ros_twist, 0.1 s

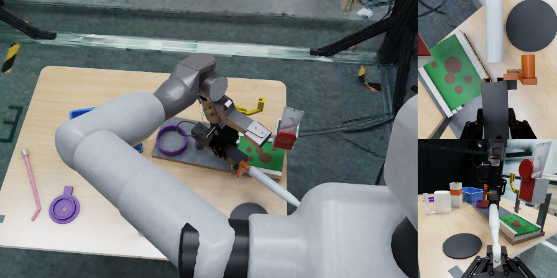R 224 -13 99, 57 82 0, 82 -57 3, 11. L 392 219 107, -15 -22 -97, -82 58 -1, 35. Camera -147 225 1115, 49 4 -87, 8 -100 0

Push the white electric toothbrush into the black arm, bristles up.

right_twist: {linear: {x: 0.028, y: 0.004, z: -0.002}, angular: {x: -0.01, y: -0.16, z: 0.04}}
right_gripper: {position: 0.000}
left_twist: {linear: {x: 0.000, y: 0.000, z: 0.000}, angular: {x: 0.00, y: 0.00, z: 0.00}}
left_gripper: {position: 0.030}
